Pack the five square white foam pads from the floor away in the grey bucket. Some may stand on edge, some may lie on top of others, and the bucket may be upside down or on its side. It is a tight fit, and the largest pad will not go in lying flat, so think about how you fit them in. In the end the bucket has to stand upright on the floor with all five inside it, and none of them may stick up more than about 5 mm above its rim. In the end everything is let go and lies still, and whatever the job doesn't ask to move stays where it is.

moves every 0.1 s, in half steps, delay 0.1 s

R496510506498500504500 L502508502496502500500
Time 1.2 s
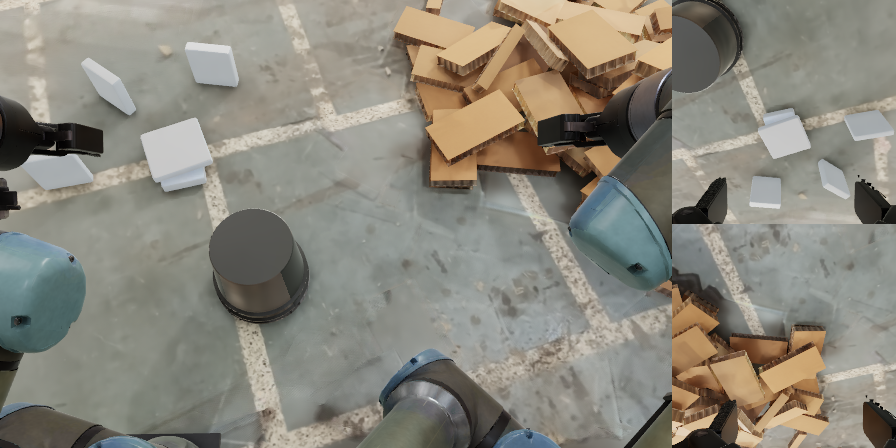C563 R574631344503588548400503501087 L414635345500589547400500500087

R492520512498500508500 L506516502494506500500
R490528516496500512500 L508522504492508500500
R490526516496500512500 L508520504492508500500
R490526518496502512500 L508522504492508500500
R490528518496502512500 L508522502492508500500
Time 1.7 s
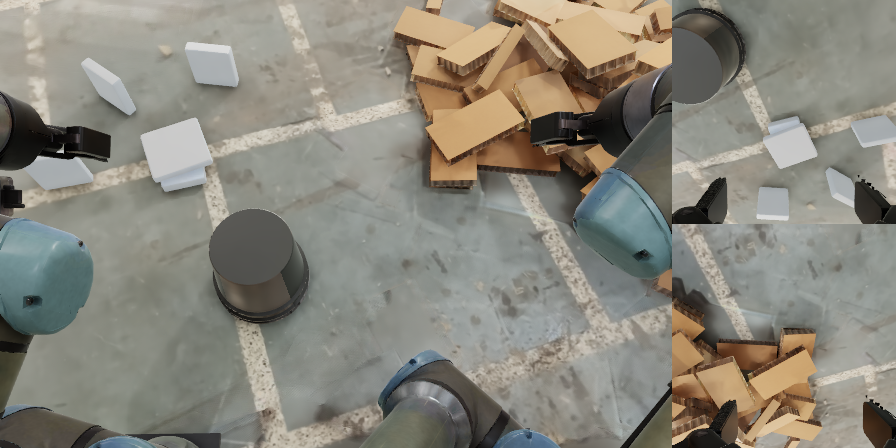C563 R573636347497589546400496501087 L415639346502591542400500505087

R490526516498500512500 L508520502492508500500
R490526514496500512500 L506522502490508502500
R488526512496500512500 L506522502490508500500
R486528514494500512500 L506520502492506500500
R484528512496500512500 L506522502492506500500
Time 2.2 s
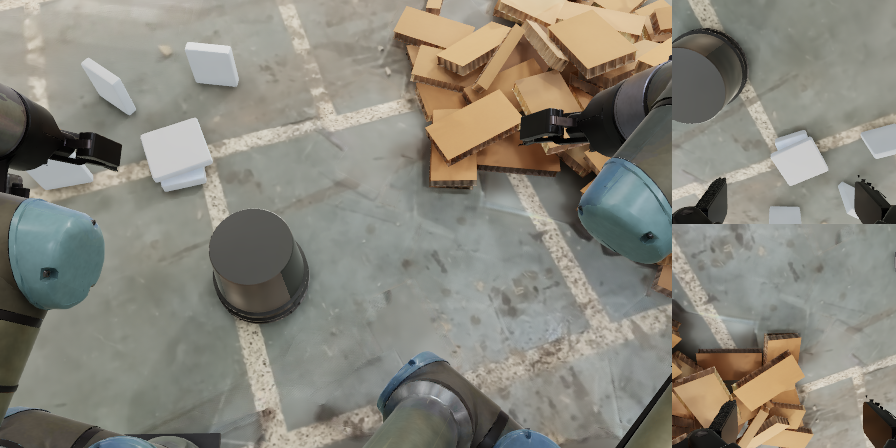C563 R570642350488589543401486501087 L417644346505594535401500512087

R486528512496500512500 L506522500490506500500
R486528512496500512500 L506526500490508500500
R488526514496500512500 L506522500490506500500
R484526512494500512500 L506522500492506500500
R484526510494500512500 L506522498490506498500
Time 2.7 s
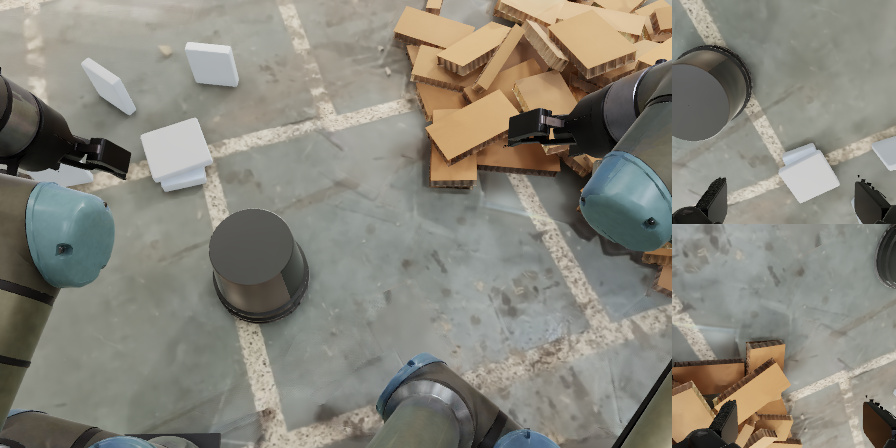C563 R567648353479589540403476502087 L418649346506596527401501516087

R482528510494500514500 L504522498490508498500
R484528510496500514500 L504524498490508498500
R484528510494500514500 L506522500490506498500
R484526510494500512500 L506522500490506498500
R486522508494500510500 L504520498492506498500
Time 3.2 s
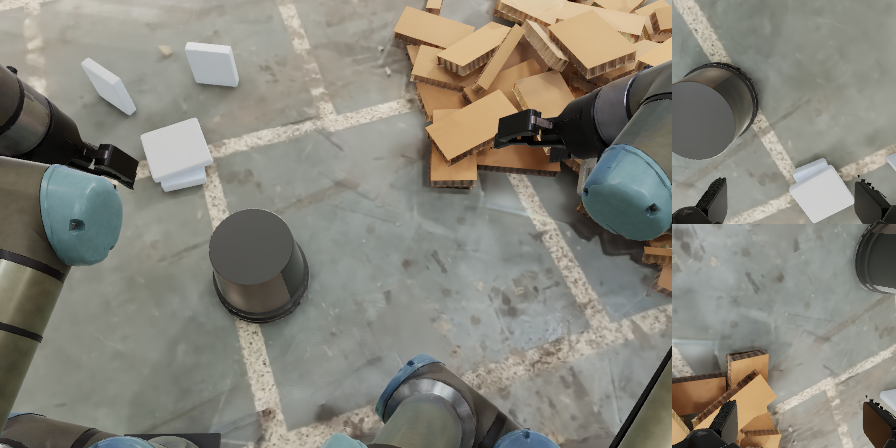C563 R563655356470588536406466503087 L420655345509598519402505522087

R484522508496500510500 L504518498492506498500
R484524508494502512500 L506520498492506498500
R480528508494502514500 L506524498490506498500
R482526508494502514500 L506522498490506498500
R480526506494500512500 L504524496490506496500
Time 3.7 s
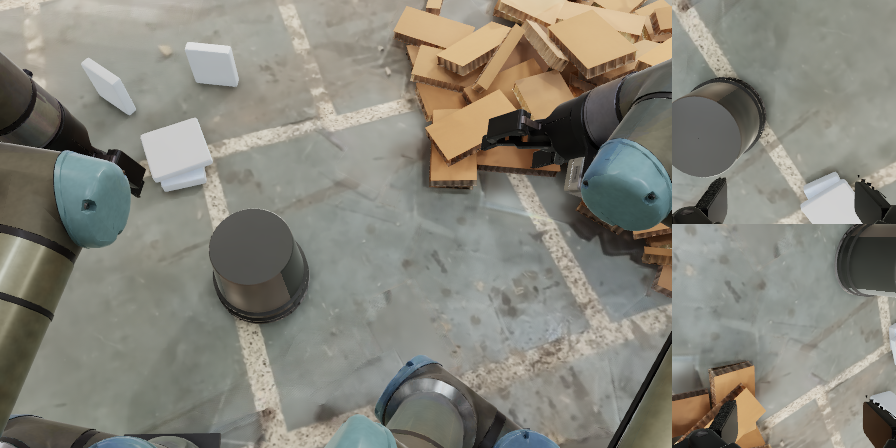C563 R559660357462586533409458506087 L421659345511599512404508526087

R482526508494500512500 L506524498490508496500
R484520506494500510500 L504516498494506498500
R484520506494502510500 L504518496492506498500
R482522504494502510500 L504518496492504496500
R480526506494502512500 L506524496488506494500
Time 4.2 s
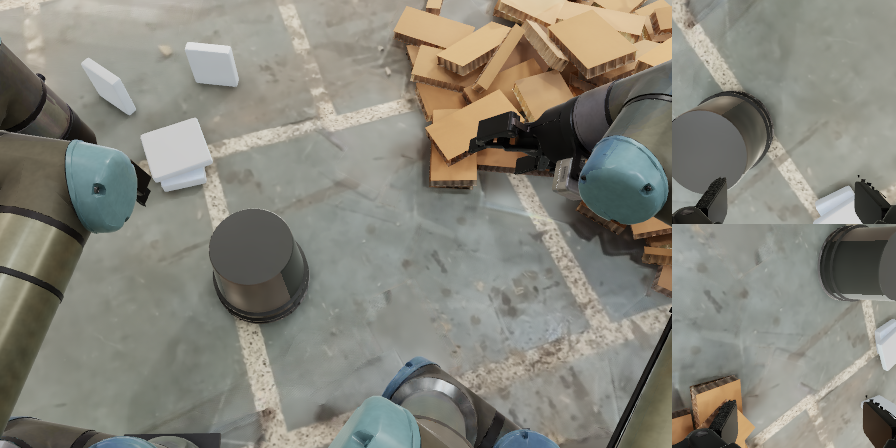C563 R555665359455584529413451509087 L422664344514599504405512530087

R480526506492500514500 L506522496490506496500
R480524506492500514500 L504522496490506496500
R480524506492502514500 L504522496490506496500
R486516504496502508500 L504518498492504496500
R484518502494502508500 L504516498494504496500
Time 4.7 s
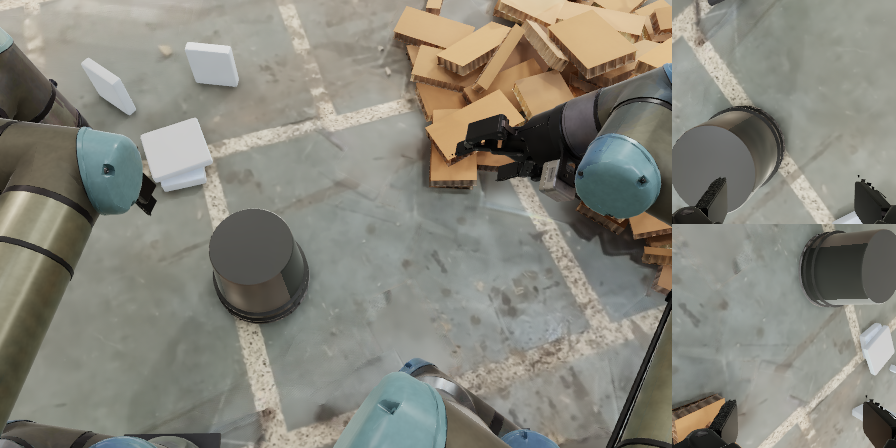C563 R551671360447581525419443513087 L423669343517598495407518533087

R482518502494500510500 L504516496494504494500
R478524504492502512500 L504522494490506494500
R478524504492502512500 L506522494488506494500
R478526504492502512500 L506522496490506494500
R480524504492502514500 L506520496492506492500
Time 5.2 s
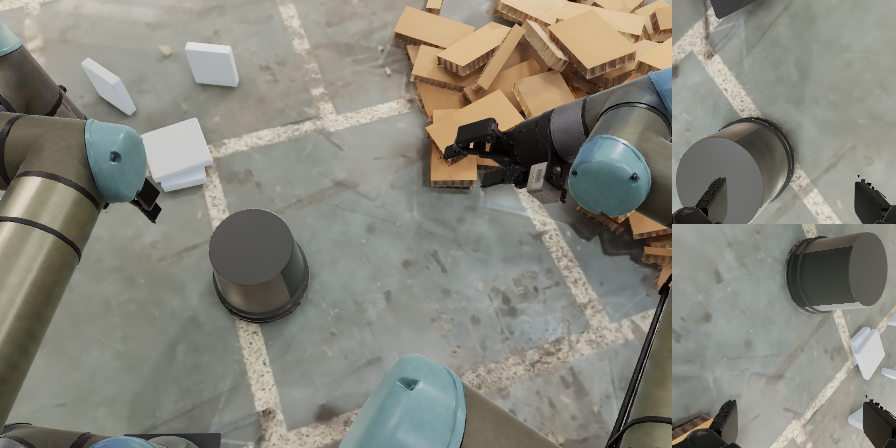C563 R546675361440577521424437517087 L424673342522597488410525535087

R478524502490502514500 L504520494492506492460
R478522500490502512500 L504522494490506492460
R476524500490502512500 L506522494488504492460
R476524500492502512500 L506522494490504492460
R476524502490504514500 L506520494490504492460
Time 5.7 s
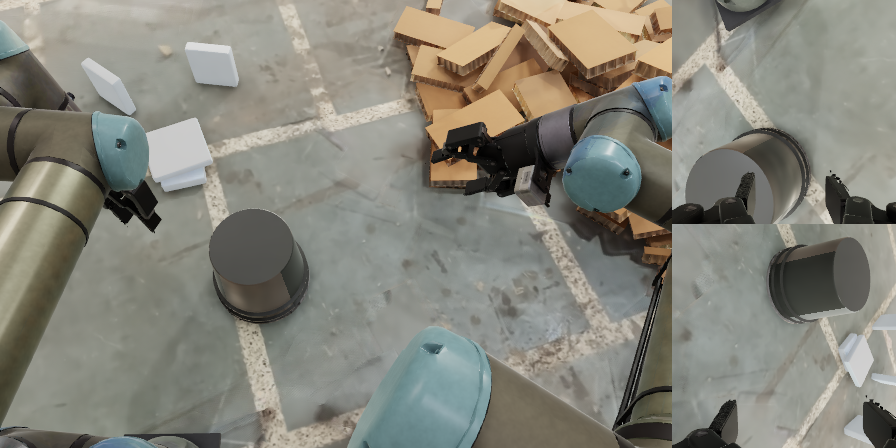C563 R541681361433572517431431523087 L426678340527594479413533536046

R478520502492502512500 L504518496492506492460
R478520500490502512500 L504518494490504492468
R478520498490502512500 L504518496492504490484
R476524498488504512500 L506520496492504490494
R476524500490504512500 L506520496492504490500
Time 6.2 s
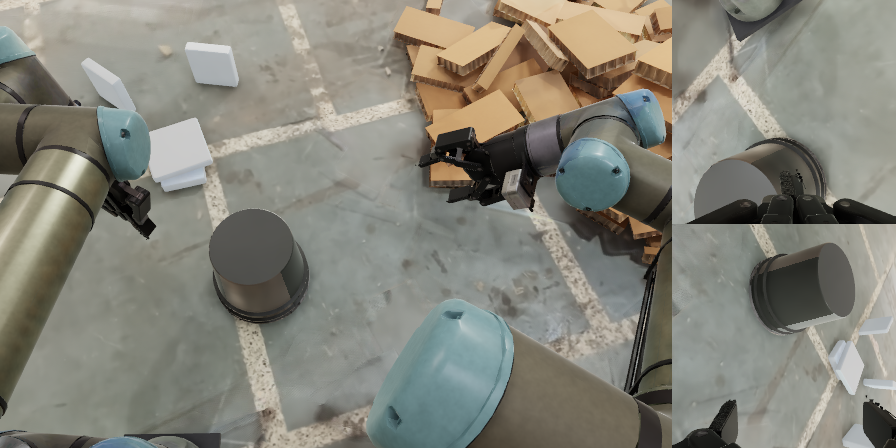C563 R536686361426567513439427530087 L427683339533590472417542537001

R476522500490502512500 L506520494490504490500
R480518500492502510500 L504516494492502492500
R480518498490502510500 L504516496492502490500
R478518498490504510500 L504516496492502490500
R476520498488504512500 L504520494490502488500
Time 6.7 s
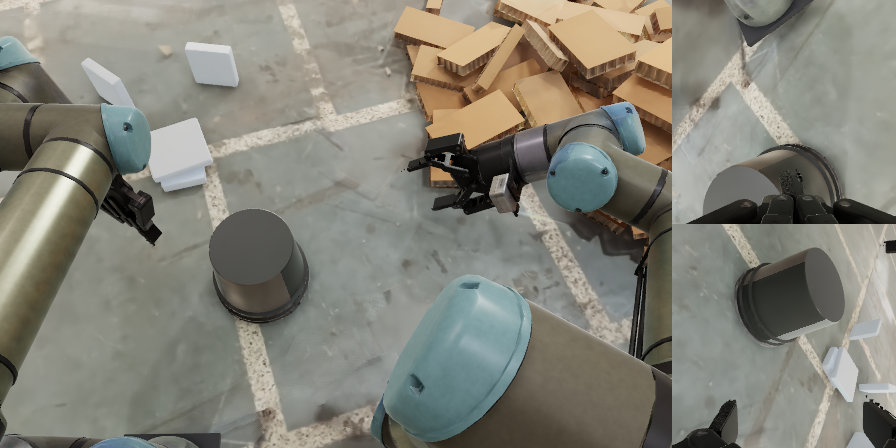C563 R531690361421561510446424537087 L428687337539585465421551535001

R474522496488504512500 L506516496492502488500
R476522498488502512500 L506516496492502488500
R482516498492502510500 L504512498494502492500
R482516498492502510500 L502512498494502492500
R480516496490504510500 L502514498494500490500
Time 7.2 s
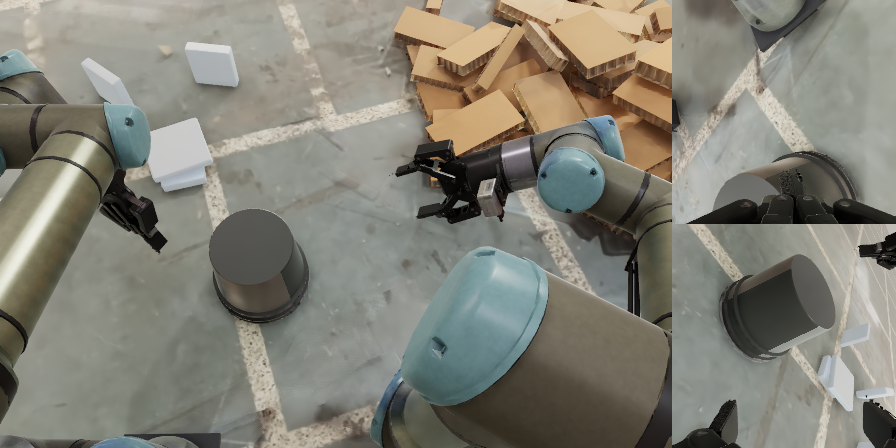C563 R526694360416555507453423544087 L429690336545580460426558533001

R474520496486504512500 L504518498492500486500
R474520496486504512500 L506518498492500486500
R474522496488504512500 L506518496492500486500
R484514496492502508500 L504510498496500492500
R484514496492502508500 L502510500496500490500
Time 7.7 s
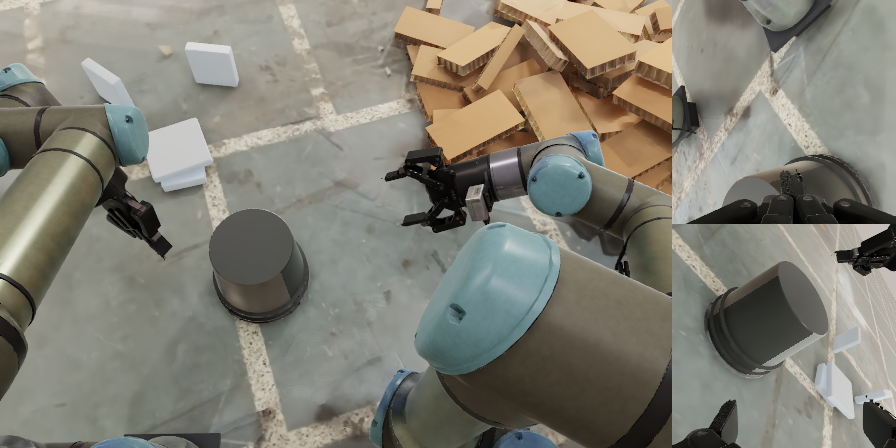C563 R521699359412547505462424552087 L430694335553572455432568529001

R482514496488502508500 L502512498494500488500
R474520494486504512500 L504516498492498486500
R474520494486504512500 L504516500494498486500
R476520494486504512500 L504516500494498486500
R476518494486504510500 L504516500494498486500
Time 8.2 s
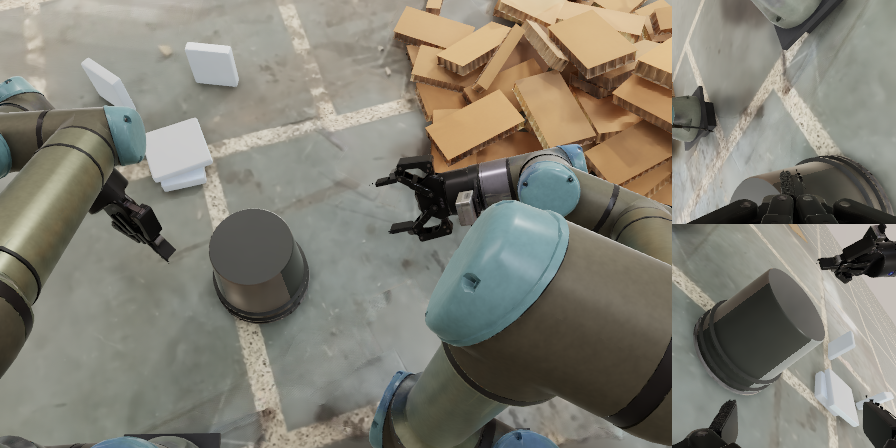C563 R516703358409540503469427560087 L431697335560564452440575525001

R476520492486504510500 L504514500494496486500
R474520492486504510500 L502516502496496484500
R476520492484504512500 L502516502496496484500
R478516494486504510500 L502516502494496486500
R478518492486504510500 L504514502494496488500
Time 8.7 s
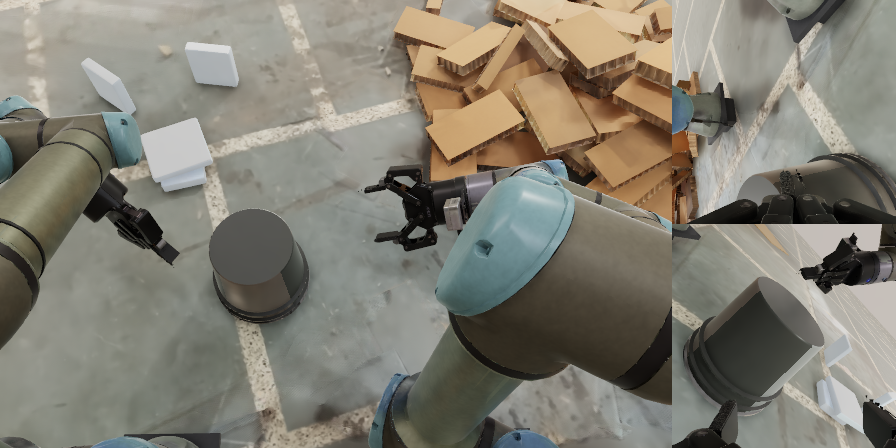C563 R511707357405533501477432570087 L432701335568555452448583520001

R476518492486504510500 L502514504496494486500
R474520490484504510500 L502514504496494484500
R476520490482506510500 L502516504496494484500
R480516492486504508500 L502514504496496488500
R480516492486504508500 L502514506498494488500
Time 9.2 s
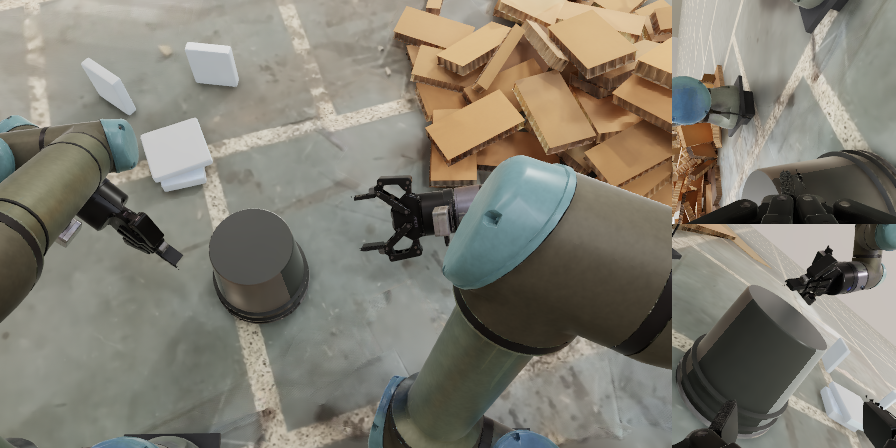C563 R505711355403525501485440578087 L432704335576545453457589515001

R478516492484504508500 L502516506496492486500
R476520490482506510500 L502518506496492484500
R476520490482504510500 L502518506496492484500
R480516490486504508500 L500514506498494488500
R480516490486504508500 L500514508498492488500
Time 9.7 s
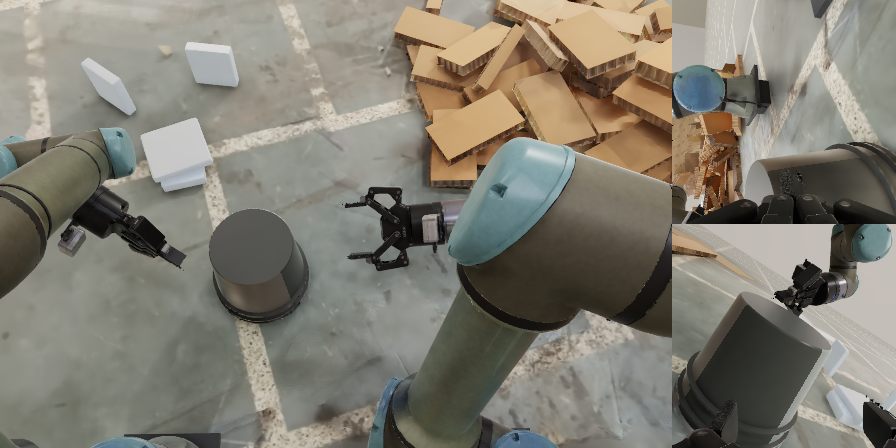C563 R500715352402519501492449586087 L433707337583534457467594510001

R480516490486504508500 L500516508498492488500
R478520488482504510500 L500520510498490486500
R478520488482504508500 L502520510498490486500
R482516490486504506500 L500514510498492488500
R482514490486504506500 L500516510498490488500
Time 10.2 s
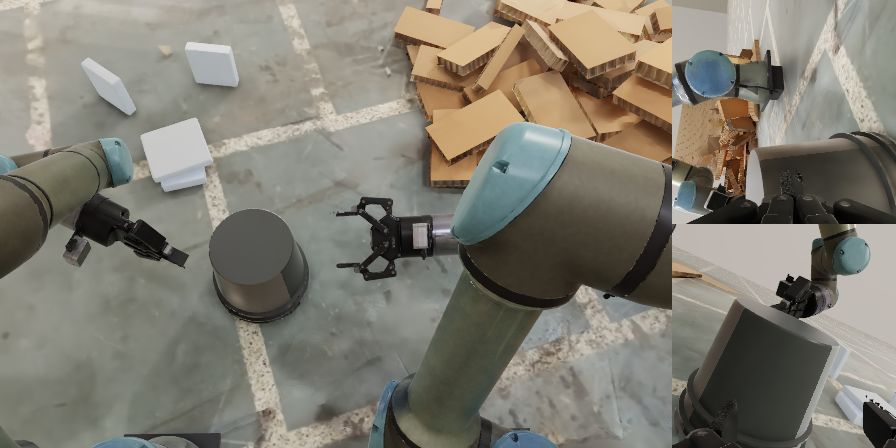C563 R496719350401513503497460591087 L433711338589525462476597506001

R482516488484504508500 L500518510498490488500
R478520486480504508500 L502524512498488486500
R478520486480504508500 L502524510498488486500
R482514490486504506500 L500518510500490490500
R484514490486504506500 L500518510500490492500
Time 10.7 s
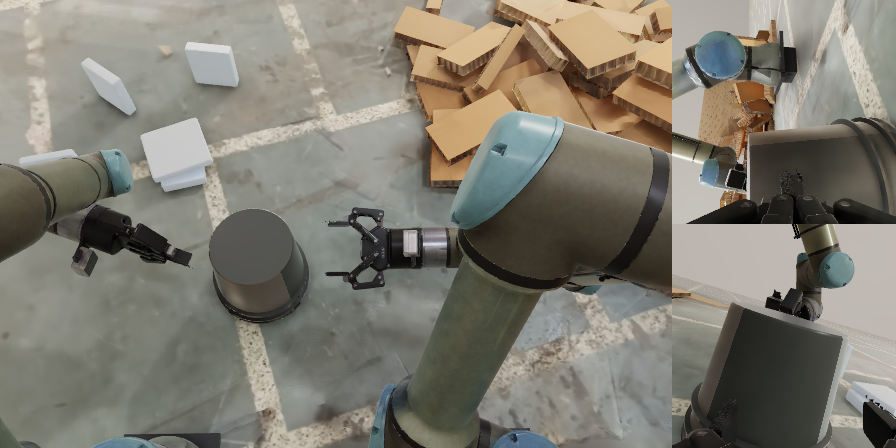C563 R491723347400507505503472596087 L433716341594515470485599504001

R484514490486504506500 L502522510498490492500
R482518488484504506500 L502526510498488490500
R484516488486504506500 L502522508498490490500
R486514488486502504500 L502520508500492492500
R488510490488502504500 L502516508500492494500
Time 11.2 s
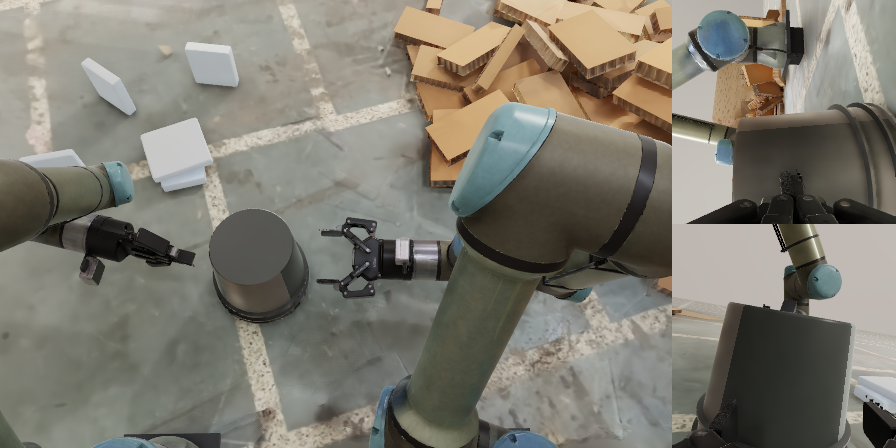C563 R488726345400504507506483598087 L434720343597508477492600501001

R490510492490502504500 L500516508500492494500
R492510494492502504500 L500514506498494494500
R492508494492502502500 L500516504498494496500
R494506494494502502500 L500512506
R494506494494502502500 L500512504500494498500
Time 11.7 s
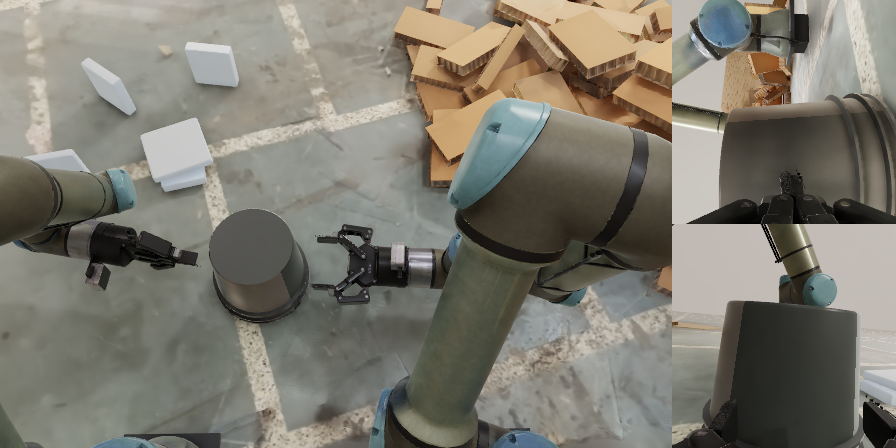C563 R486728343400502508508490599087 L434723344598505482495600501001

R494506496494502502500 L502512504
R494506496 L502510504500496496500
R496506496496500500500 L502510502
R496504496496500502500 L500508504500496496500
R496504498 L500508504
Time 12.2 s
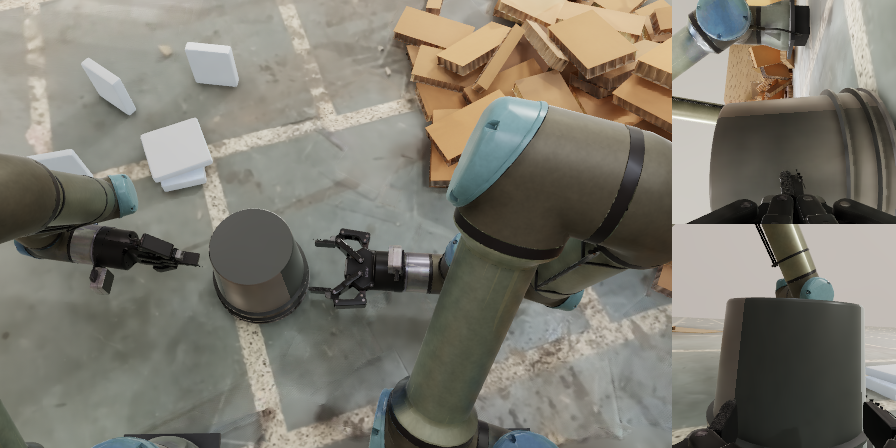C563 R485729342400501509509494599087 L434725345599503484497600500001

R496504498496502502500 L500506504
R498504498 L500506502500498500500
R498504498 L500506504
R498502498498500500500 L500508502500496498500
R498504498 L500508502
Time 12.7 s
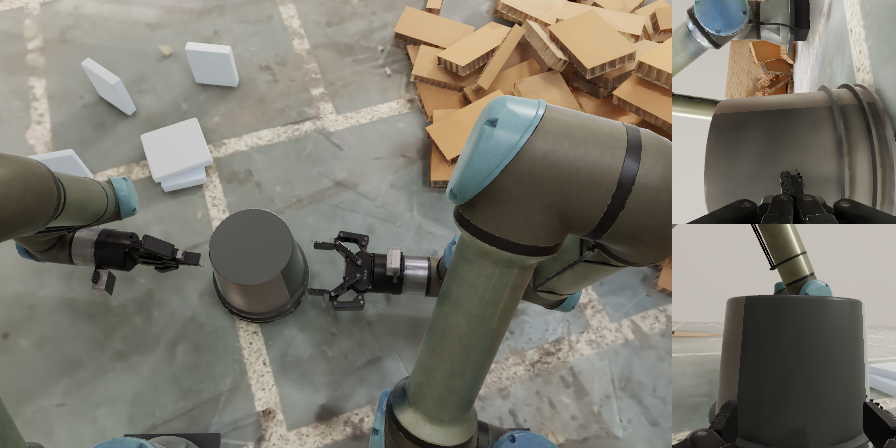C563 R484730342400501510510496599087 L435727345599502487498600500001

R496502498496500500500 L500506502
R496504498 L500506504500498498500
R496502498496500502500 L500506504
R498504498 L500506504
R498504498496502502500 L500506502500498500500
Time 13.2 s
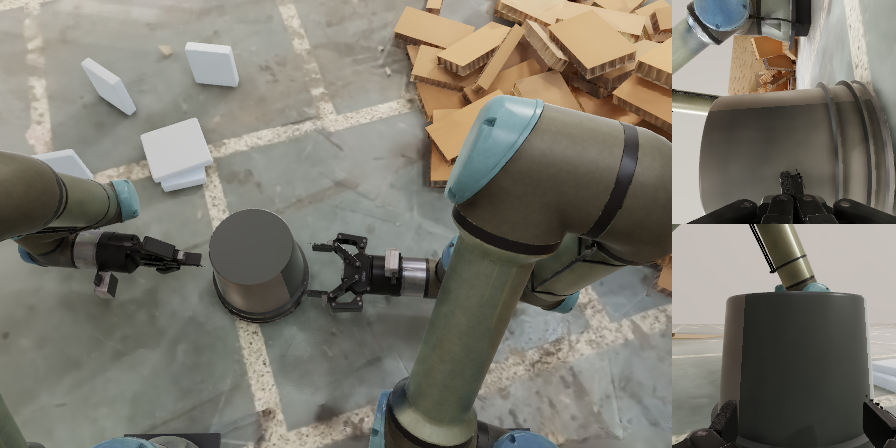C563 R483730341400500510510499600087 L435728346599500488500600500001

R498504498 L500506502
L500504502
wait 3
R498500500 L500502500
R496500502 L502502500
R494502502 L504502500
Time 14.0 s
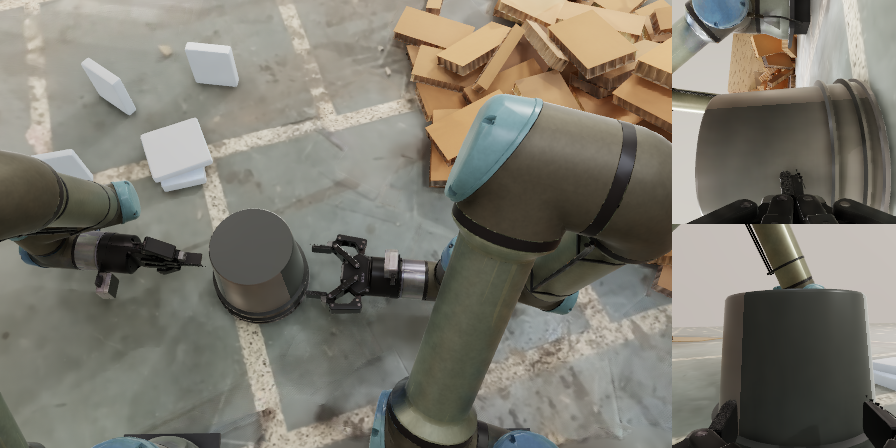C563 R483731341401500511511500599087 L435729346599500489500600500001

R494502502 L506502500
R496502502 L506502500
R496500502 L504502500
R496500502 L504504498
R496500502 L504502498
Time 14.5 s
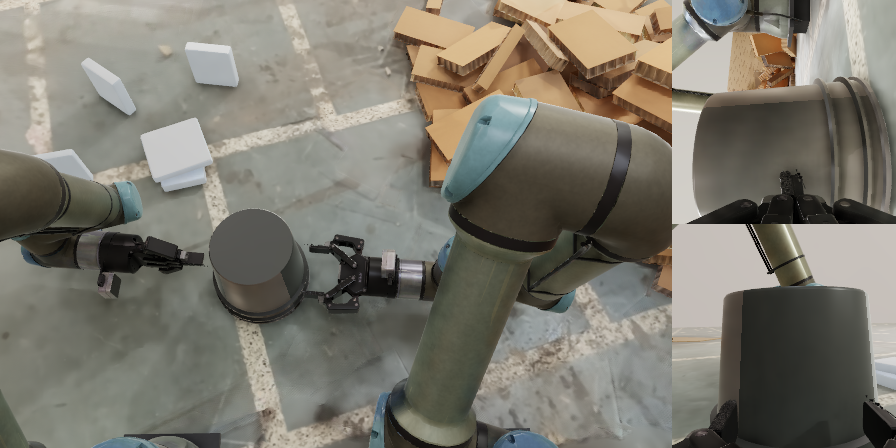C563 R482731341401500511511500599087 L436729346599500489500600500001

R496502502 L504502498
R496502502 L504502500
R496502504 L504502500
R496500504 L506502498500498498500
R496502502 L504502498
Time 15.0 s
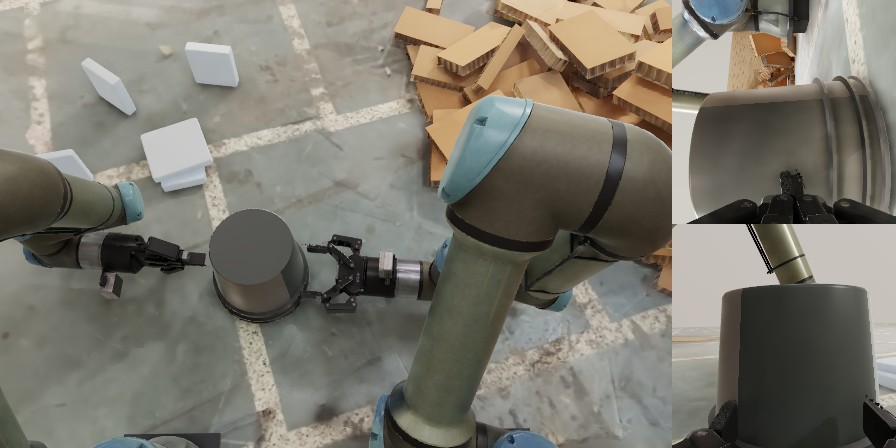C563 R481731341401500511511500599087 L436729346599500489500600500001

R494502502 L504502498
R494502502 L504502500
R496500502 L504502500
R498500502 L504502498
R498500502 L504502498
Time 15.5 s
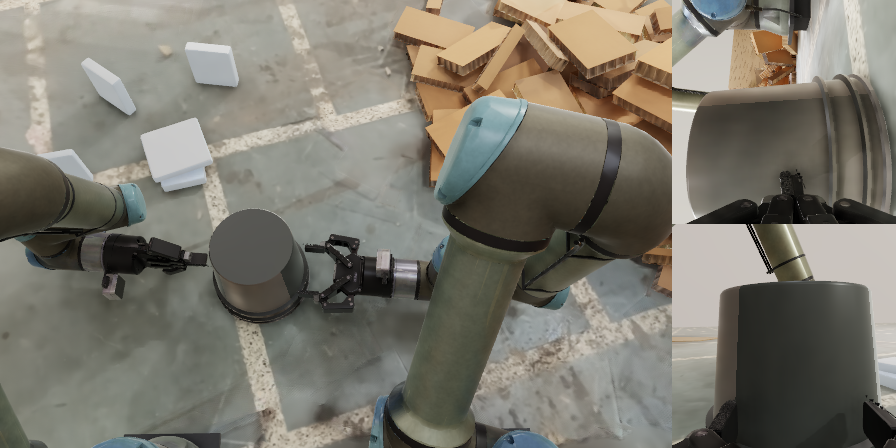C563 R479732342401500511511500599087 L437730346600500490500600500001

R496502502 L506502498
R494502502 L506502500
R494502502 L506502500
R494500502 L504502500
R494502502 L504502498
R496500502 L502502498
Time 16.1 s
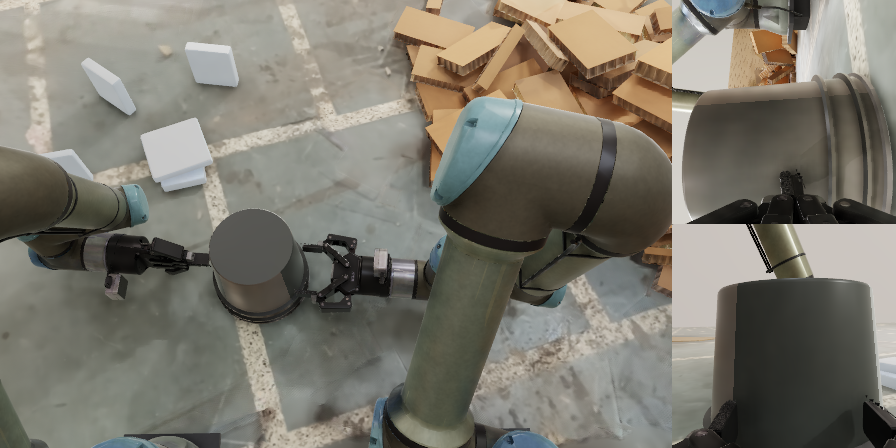C563 R478732342401500511511500599087 L438730346600500490500600500001

R496502502 L504502498
L504502500
R496500502 L506502500
R496500502 L504504498
R494502502 L504504498
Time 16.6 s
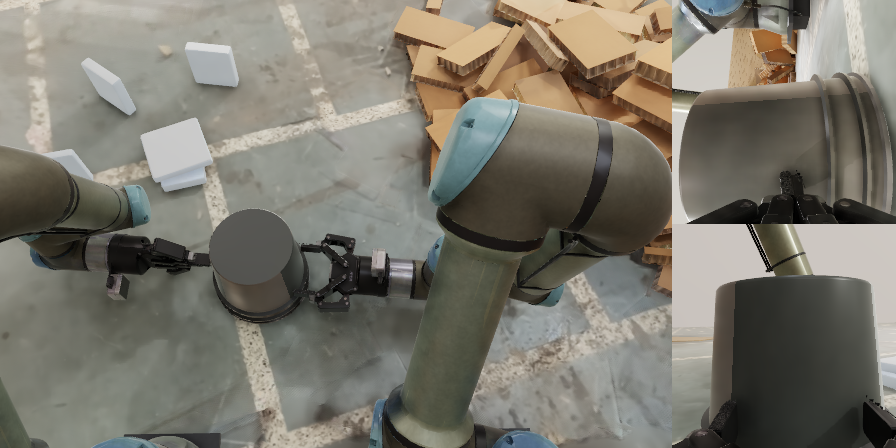C563 R477732342401500511511500599087 L439731346600500490500600500001

R494502502 L504502498
R494502502 L506502500
R496500502 L504502498
hold
R498500502
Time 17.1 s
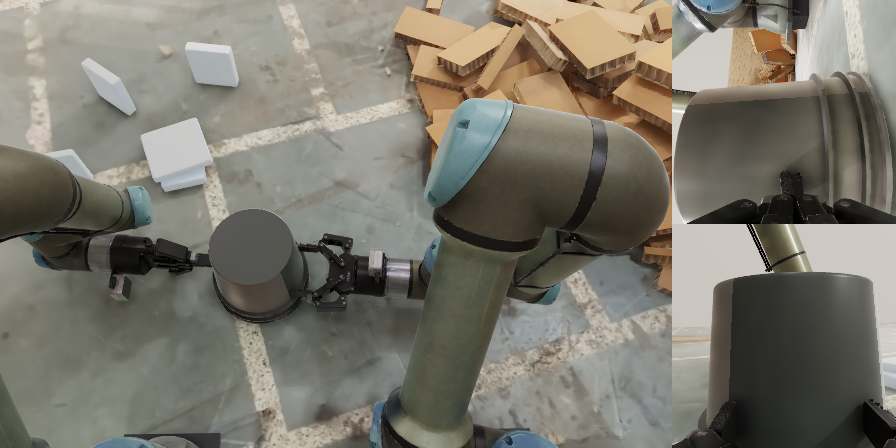C563 R476732342401500511511500599087 L440731346600500490500600500001

R496500502
R494500502
R496500500
R496500500
R496500500
R496500500
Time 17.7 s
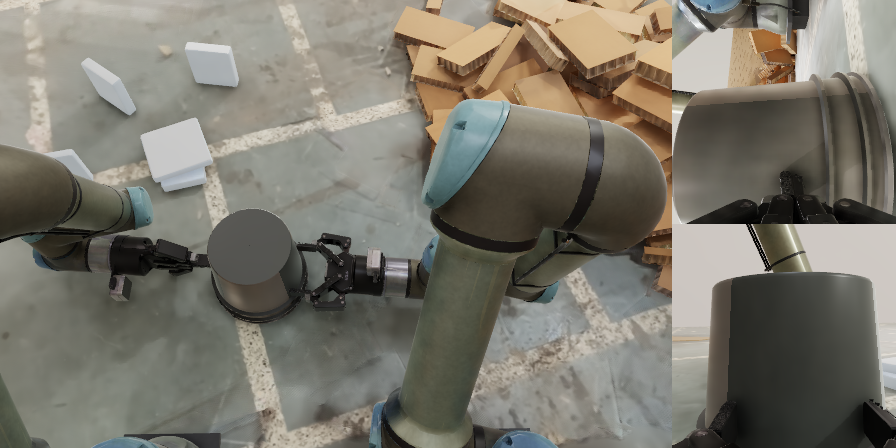C563 R475732342401500511511500599087 L440731346600500490500600500001

R496500500
R496500500
R496500502
R500500500
hold
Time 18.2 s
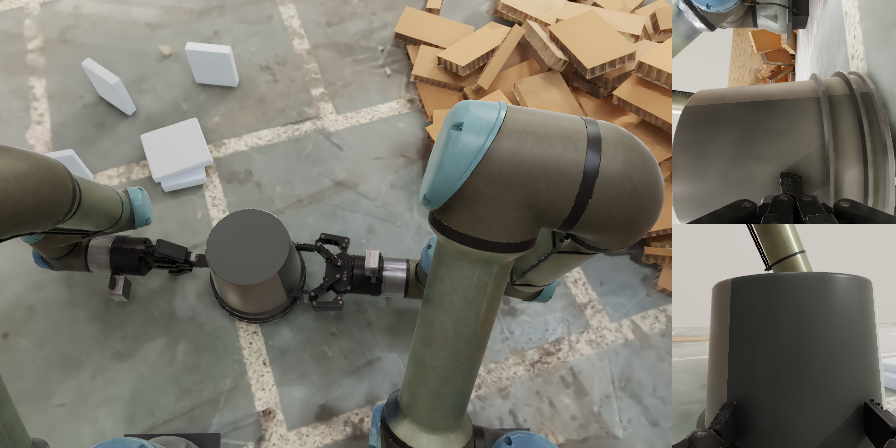C563 R475732342401500511511500599088 L440731346600500490500600500001

L498500500
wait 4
L500500502
R500500498 L502500504
hold
hold
hold
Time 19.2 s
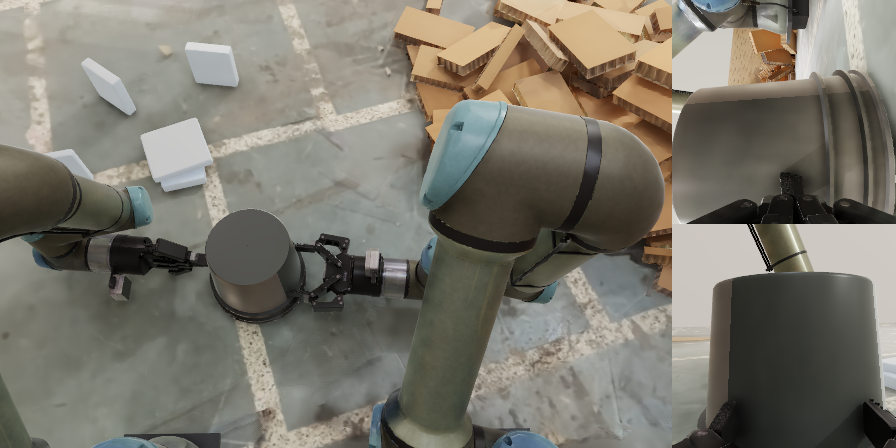C563 R475732342401500511511500599088 L440731347600500490500600500001

hold
L502498500
hold
hold
hold
hold
hold
L502500500
L504500498
L504500500
L504500498
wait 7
R498490500 L504490498
R498482500 L504482498
R498472500 L504472498
R498472500 L504472498
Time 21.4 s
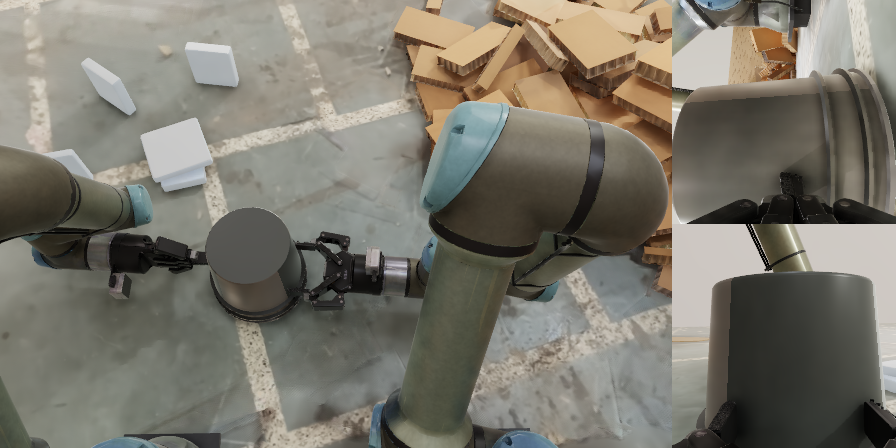C563 R475730342401500511511500599088 L440728347600500491500600501001

R498480500 L504480498
R498492498 L504492496
L504500496
R500500500 L500500500
hold
R510500498 L490500502
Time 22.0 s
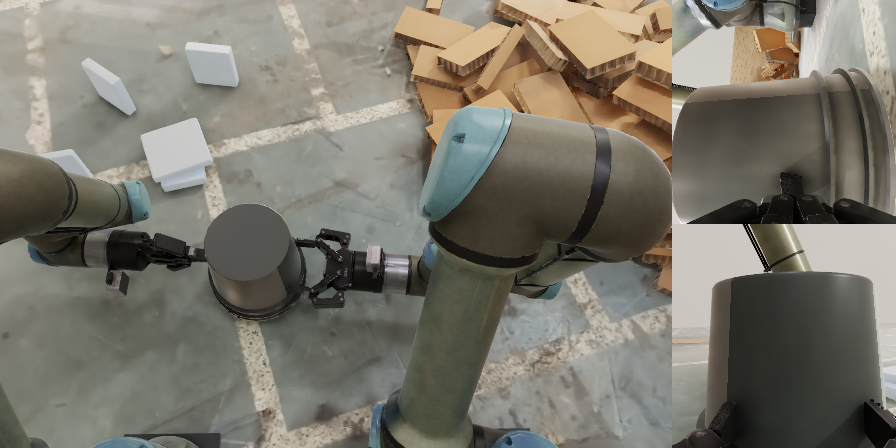C563 R475727342401500511511500599088 L440726347600500490500600500001

R510510498 L490512500
R508510498 L492512500
R500508500 L500508500
hold
hold
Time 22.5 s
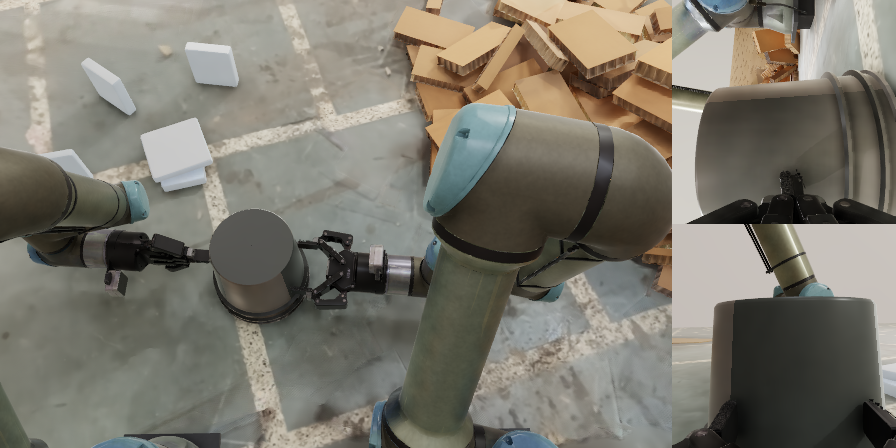C563 R476729342401500511511500599087 L439727347599500490500600500001

R504506500 L500506500
R508508500 L500510498
R510508500 L500514498
R508508500 L500512498
R504510500 L502512498
R502512500 L502510498
R500510500 L502510498
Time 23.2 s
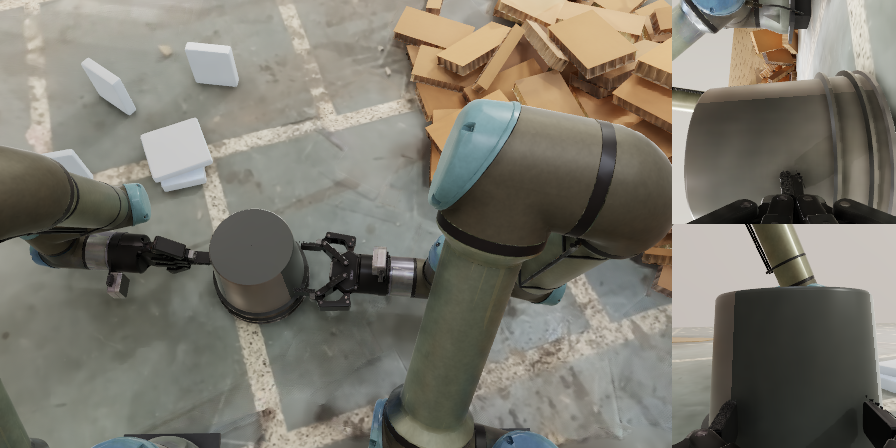C563 R478731342401500511511500599087 L439729347599500490500600500001

R502510500 L500510498
R502508500 L500508498
R502508502 L500508498
R500506502 L500506498
R500506502 L500506498
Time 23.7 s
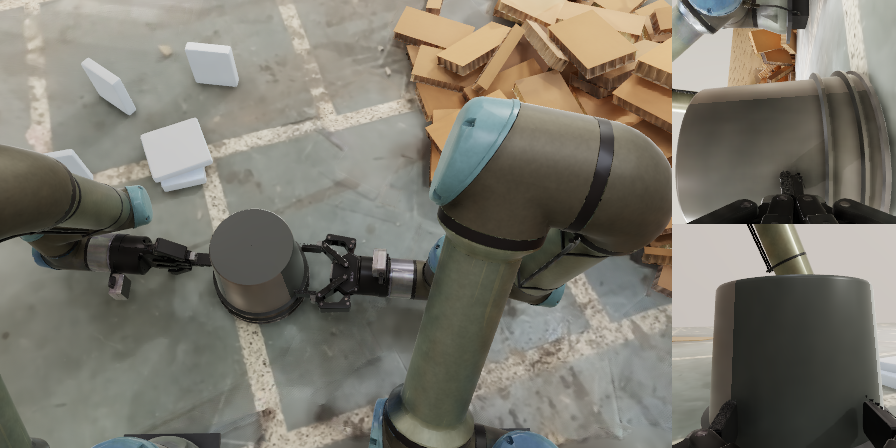C563 R478733342401500511511500599087 L439731347599500490500600500001

R500506500 L502506498
R500506500 L502506498
R498506500 L502506498
R498506500 L500506498
R500506500 L500506498
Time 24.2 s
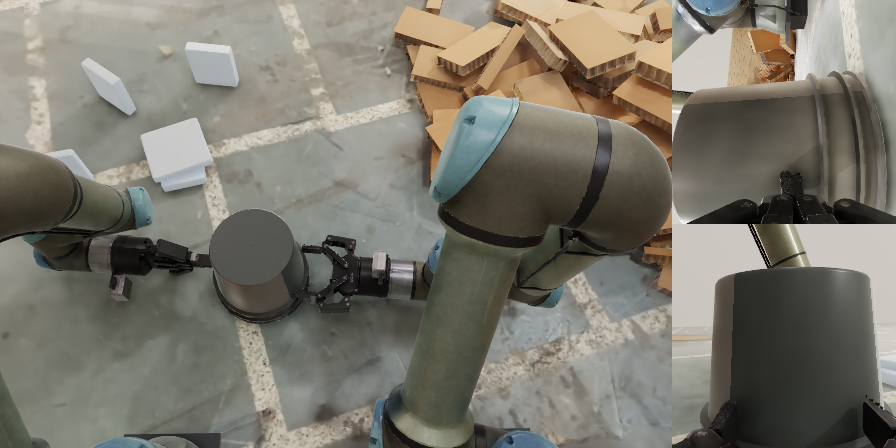C563 R478734342401500511511500599087 L440732346599500490500600500001

R500504500 L502504498
R498504502 L504504498
R498504502 L504504500
L504502500
R498500500 L504500498
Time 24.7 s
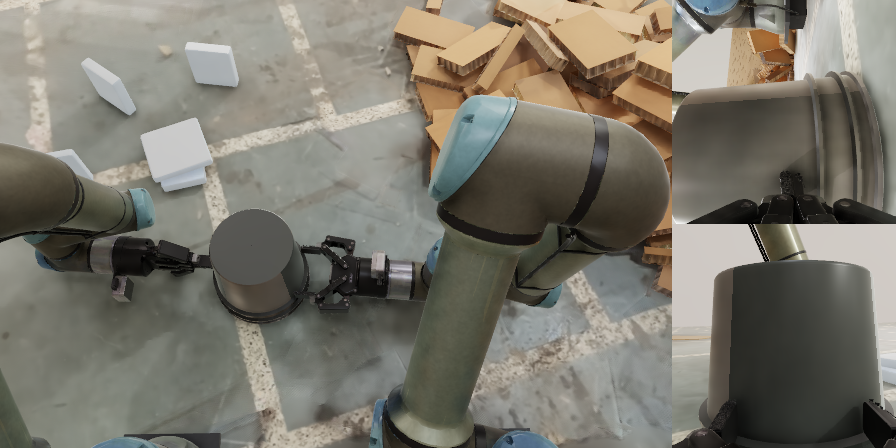C563 R478735342401500511511500599087 L440733346599500490500600500001

hold
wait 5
R498496500 L502496500
R494490500 L504494500
R494490500 L504494500
R496494500 L504496500
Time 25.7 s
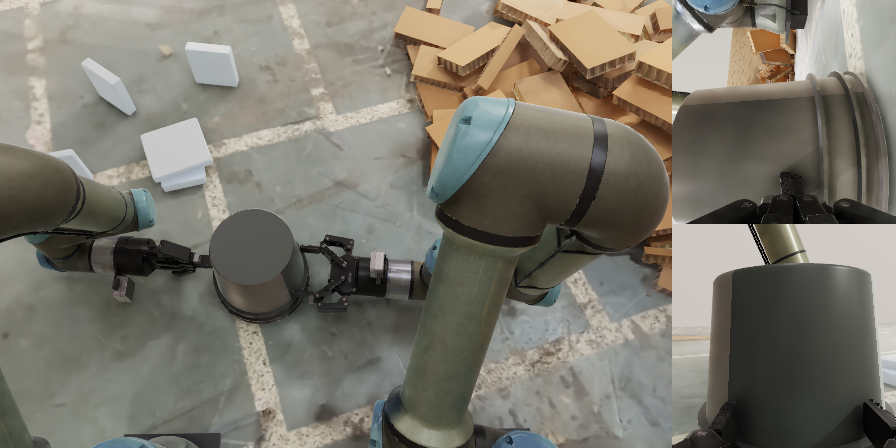C563 R477734342401500511511500599087 L441732346599500490500600500001

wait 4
L502500500
hold
R500496500 L504496500
R500492498 L502492500
R500488498 L502488498
R498488498 L502488498
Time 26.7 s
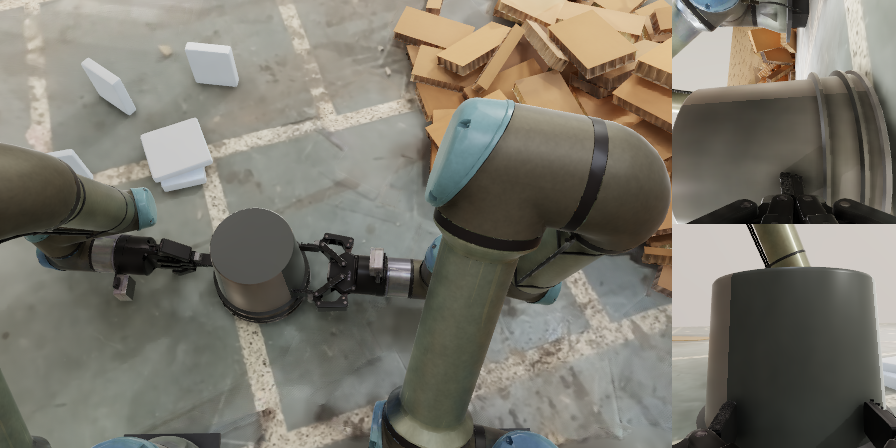C563 R477732342401500511511500599088 L442731346600500490500600500001

R498492500 L502492498
L502496500
hold
hold
R500490498 L500494498
R500482498 L500486498
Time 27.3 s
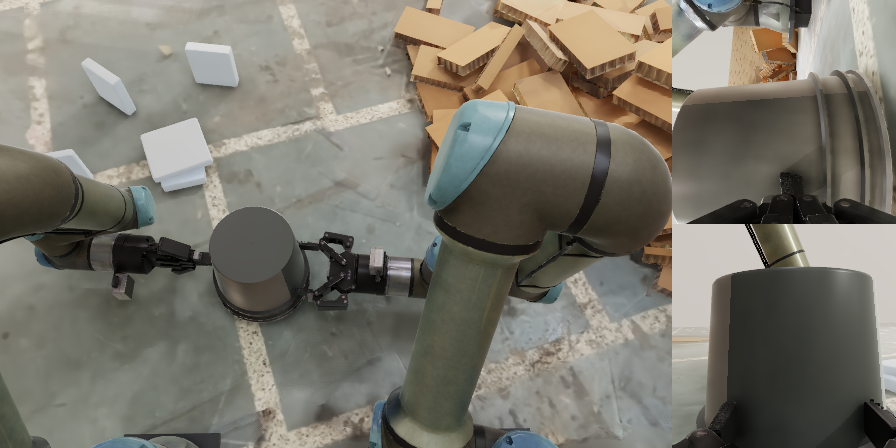C563 R477731342401500511511500599088 L442729346600500490500600500001

R500472498 L500478498
R498470500 L500474498
R498466500504500500500 L500472498504500500500
R498466500508500500500 L500470498508500500500
R500466498522500498500 L500470498522500498500
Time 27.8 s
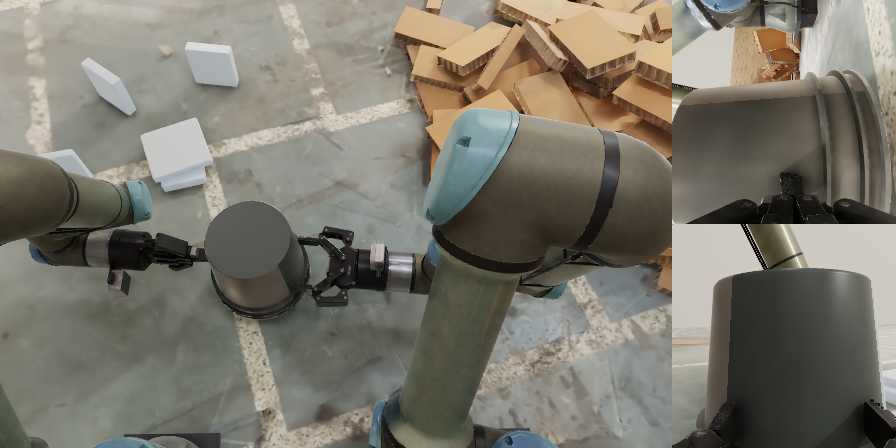C563 R477724342401500511511498599088 L441723346600500490500600503001

R500466500534500496500 L500468500534500496500
R500468500544500494500 L500470500542500496500
R500468500546500496500 L500470500544502496500
R500474500546500496500 L500474500544502496500
R500478500546500496500 L500478500546500496500
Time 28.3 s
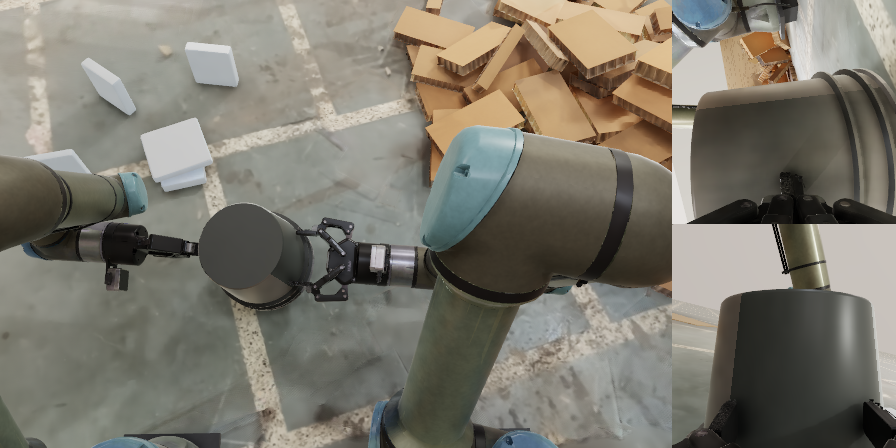C563 R477716342401500511510466594087 L441717346599500490504594533001

R500488500570500492500 L500488502570500494500
R500496500594500489500 L500494500594500491500
R500500500610500487500 L500500500610500489500
R500500500610500487500 L500500500612500489500
R500500498610500489500 L500500500612500489500
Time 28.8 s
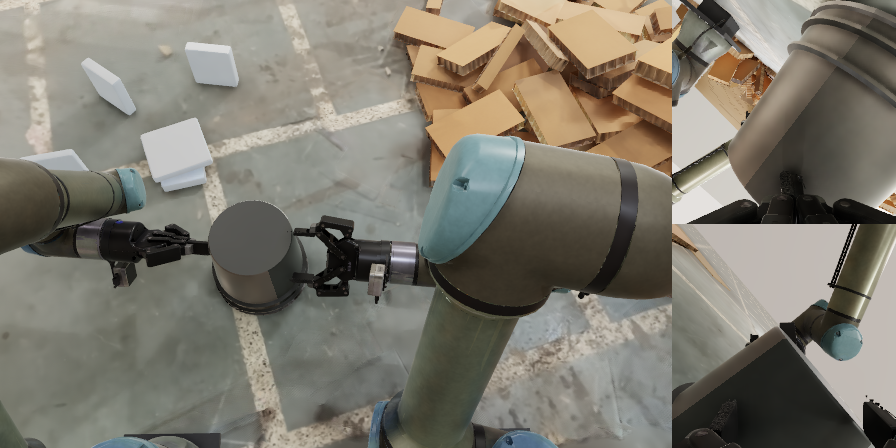C563 R477715342401500510505413548087 L442715346600500490509548587001

R500502500612500489500 L500500500610500489500
R500502500610500489500 L500500500610500487500
R500502502610500487500 L500500500610500487500
R500500500610500487500 L500502500610500489500
R500500500612500487500 L500502500610500489500
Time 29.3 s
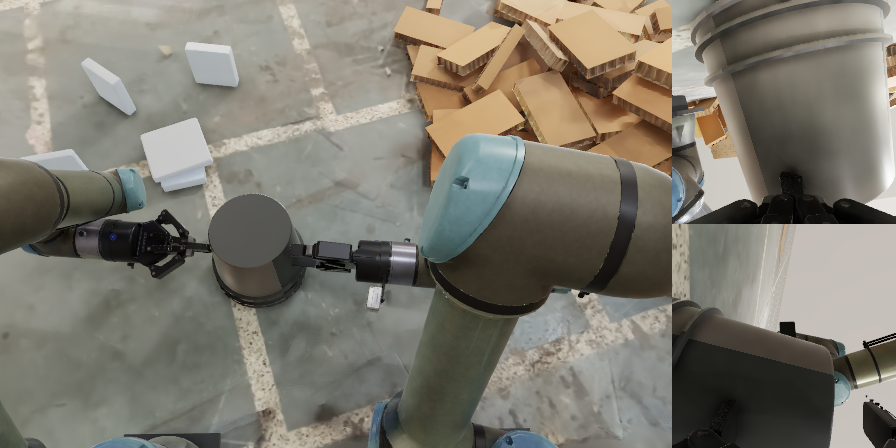C563 R477715342401500510496408462087 L442715346600500490509461592001

R500500500612500489500 L500500500610500489500
R500500498610500489500 L500500500612500489500
R500502500610500489500 L500502500610500489500
R500502500610500487500 L500500500610500489500
R500502502586500491500 L498500502586500491500
